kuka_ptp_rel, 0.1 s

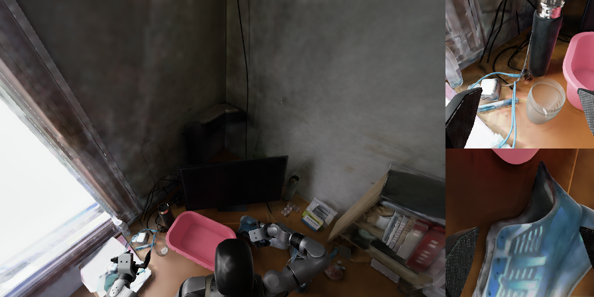R joints -93 -86 105 -21 34 1 33, 249 -115 111, 17 52 -84, 92 22 33, 82. L joints 28 43 85 -19 -30 55 -70, 146 394 219, 91 -4 -41, -3 -100 2, 82. Camera -114 37 1110, 70 0 -71, 0 -100 0

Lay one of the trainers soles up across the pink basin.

R: PTP_REL {A1 -1.29, A2 0.48, A3 -0.31, A4 2.64, A5 2.44, A6 2.27, A7 4.33}
R: GRIP(82.2)
